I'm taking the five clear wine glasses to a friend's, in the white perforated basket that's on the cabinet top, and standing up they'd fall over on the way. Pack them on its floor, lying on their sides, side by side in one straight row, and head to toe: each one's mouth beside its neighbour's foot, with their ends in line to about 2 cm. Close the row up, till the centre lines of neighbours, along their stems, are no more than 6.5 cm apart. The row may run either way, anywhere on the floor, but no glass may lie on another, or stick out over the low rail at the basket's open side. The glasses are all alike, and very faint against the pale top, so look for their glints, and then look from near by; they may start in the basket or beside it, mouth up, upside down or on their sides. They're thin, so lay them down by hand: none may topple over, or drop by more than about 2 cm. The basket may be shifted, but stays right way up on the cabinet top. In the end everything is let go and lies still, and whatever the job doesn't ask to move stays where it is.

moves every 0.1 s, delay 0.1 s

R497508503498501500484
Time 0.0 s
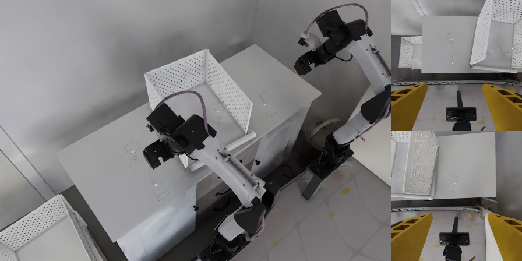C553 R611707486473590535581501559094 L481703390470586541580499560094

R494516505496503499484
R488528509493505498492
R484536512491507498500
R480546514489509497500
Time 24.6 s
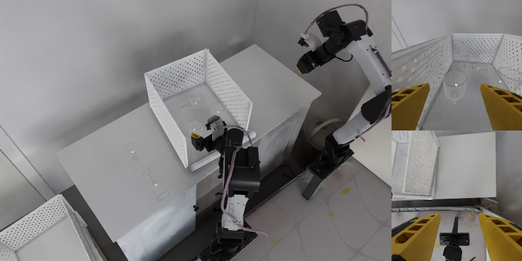C553 R611707486473590535581501559065 L510748443438514577578503562086

L488520516
L489514518
L491508519
L491507517
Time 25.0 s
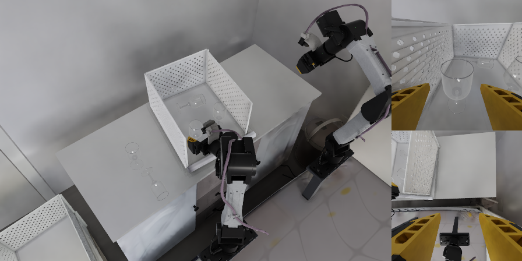C553 R611707486473590535581501559065 L506757446438516577578504562086

L492505515
L492503514
L494498512
L495495511
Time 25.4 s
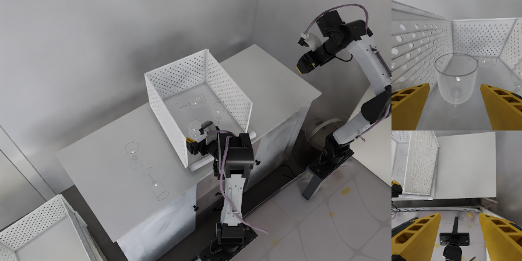C553 R611707486473590535581501559065 L505761448438517577578504562086

L496493510
L496493509
L496493508
L496493508
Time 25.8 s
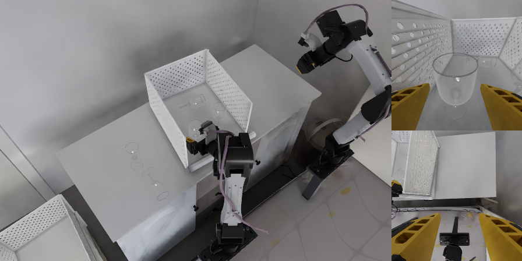C553 R611707486473590535581501559065 L505761448438517577579504562086

L497495507
L499497504
L500499502
hold
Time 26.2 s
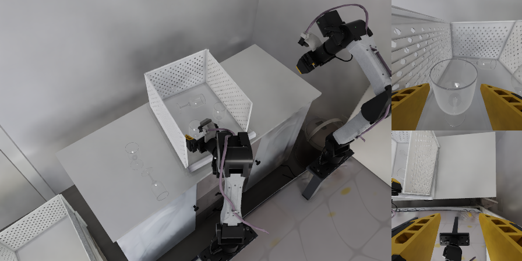C553 R611707486473590535581501559065 L504760450439515578579504561086

hold
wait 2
L499500500500500500495
L499500500500500500495
L500500500500500500491
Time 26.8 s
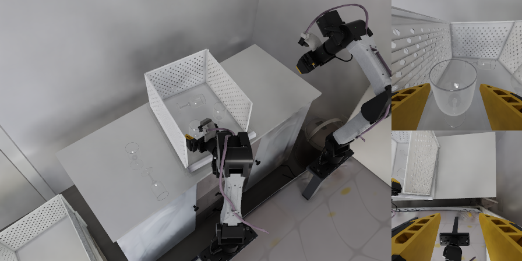C553 R611707486473590535581501559065 L504760450439515578579504561083

L501500500500500500491
L501500500500500500491
L501500500500500500491
L501500500500500500491
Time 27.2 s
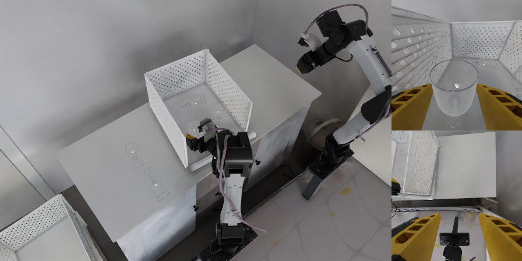C553 R611707486473590535581501559065 L504760450439515578579504561070

L500500500500500500491
L500500500500500500491
L501500500500500500491
L501500500500500500491
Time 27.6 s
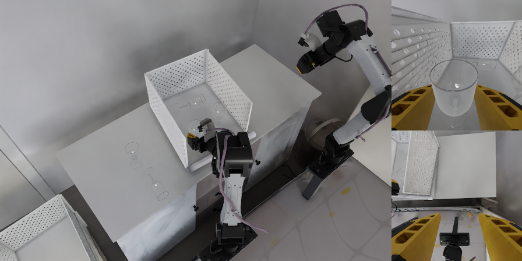C553 R611707486473590535581501559065 L504760450439515578579504561057

L500500500500500500491
L500500500500500500495
L501500500500500500495
L500492500500500500495
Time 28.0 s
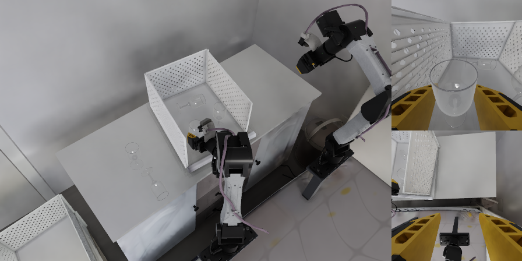C553 R611707486473590535581501559065 L504760450439515578579504561057

L500484500500500500506
L500473501501500499500
L500462501502500498500
L499453509507499494500
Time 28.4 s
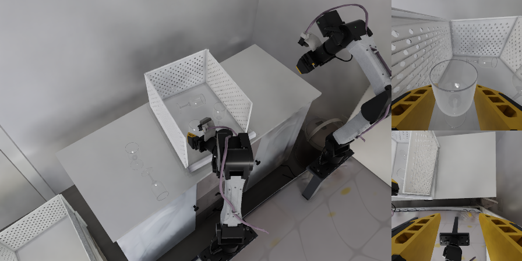C553 R611707486473590535581501559065 L504759450439520577579507561057

L497447517511498490500
L493451528515495482500
L490457535516492476500
L485464541519488469500
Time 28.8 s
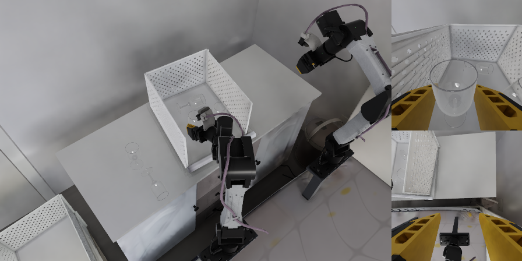C553 R611707486473590535581501559065 L503750456439526575578500563057

L483469544521486465500
L483483543521483462500
L484497541519483460500
L490504538518483458500
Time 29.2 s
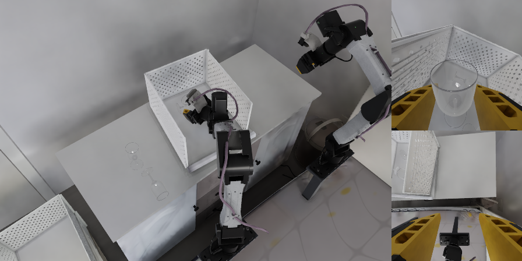C553 R611707486473590535581501559065 L499743471439537570563469571057

L494504537518483458500
L500505532516483457500
L505507528514483457500
L506510521512482457500
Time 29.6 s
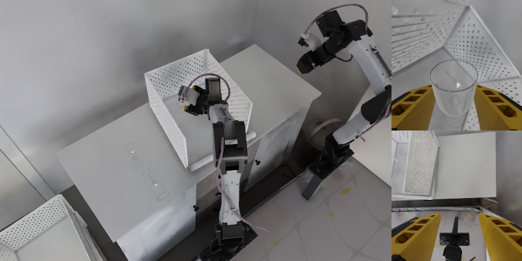C553 R611707486473590535581501559065 L498747481446556563532444577057

L506511518510480457500
L507515510506480459500
L507517506503481461500
L509520499498485465500
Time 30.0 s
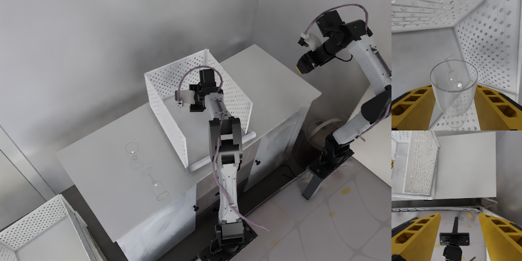C553 R611707486473590535581501559065 L500753485462574555493438578057

L510522495494488468500
L509525494493492473500
L508527496494495478500
L504526500496497484500
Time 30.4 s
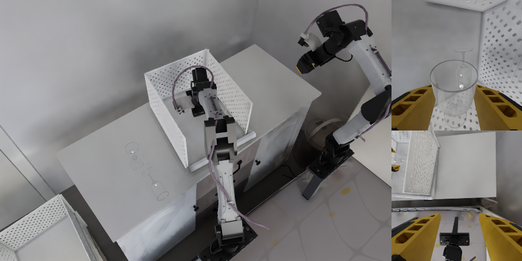C553 R611707486473590535581501559065 L503761483480588544468452582057

L501524503497498489500
L500514503499498494500
L499505501500498496500
L499499500500498498500
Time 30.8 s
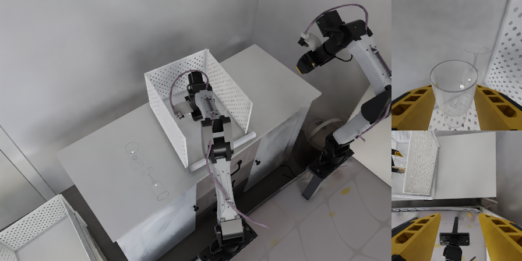C553 R611707486473590535581501559065 L504769483488591540463459583057

L498498500
L497498500
L498500499
L498501499
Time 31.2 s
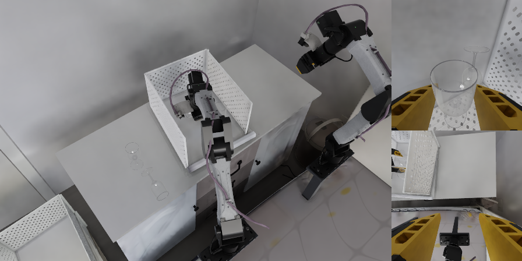C553 R611707486473590535581501559065 L504768483489591540462458583057

L498501499
L498501499
hold
hold
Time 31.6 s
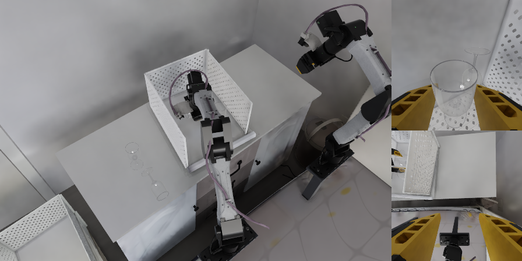C553 R611707486473590535581501559065 L503768483489591540461459582057

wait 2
L500505502
L499510503
L498515504
L497516506
L497514507
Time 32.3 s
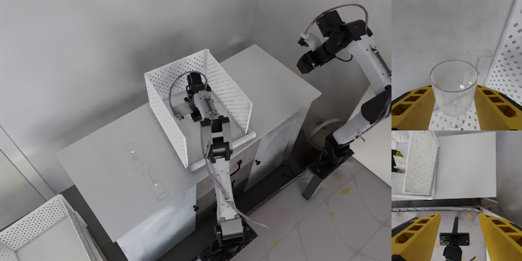C553 R611707486473590535581501559065 L503771483489592539460460583057

L496512507
L496508508
L496507507
L497505507
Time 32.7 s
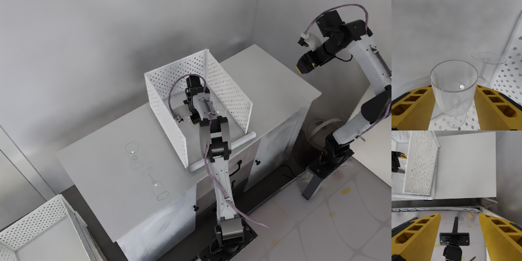C553 R611707486473590535581501559065 L502776484489592538460461583057

L497505506
L498504506
L498503506
L498501505
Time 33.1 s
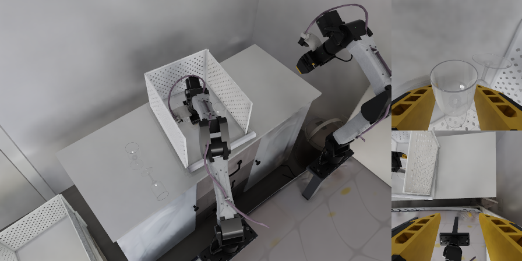C553 R611707486473590535581501559065 L502778485489592538460461583057

L498502504
L498501503
L499501503
L499501503
L499501503
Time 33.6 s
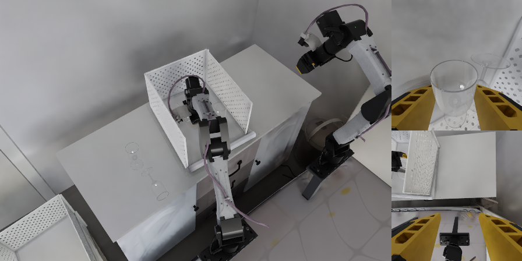C553 R611707486473590535581501559065 L501778486489592539460460582057

L499501502
hold
hold
hold
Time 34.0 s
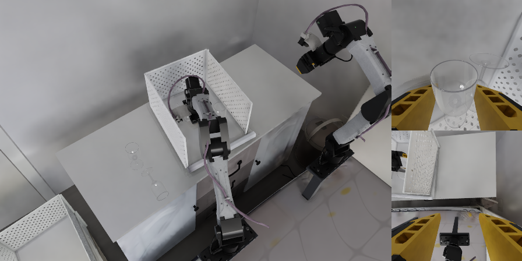C553 R611707486473590535581501559065 L501778487489591540460459582057

hold
R500500500500500500520 L500501499499501500514
R500500500500500500520 L500501499499501500509
R500500500500500500510
hold
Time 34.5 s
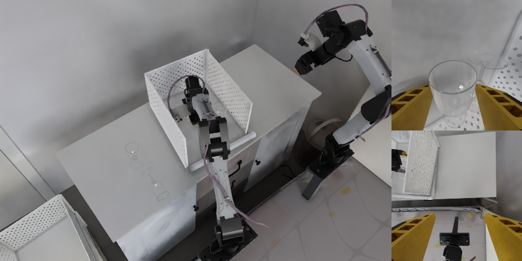C553 R611707486473590535581501559084 L501778487489591540461459582067

L501494499500500500500
L501489500501500500500
R492501499500496499500 L500477500503500500500
R484502499500491498500 L500466501505500501500
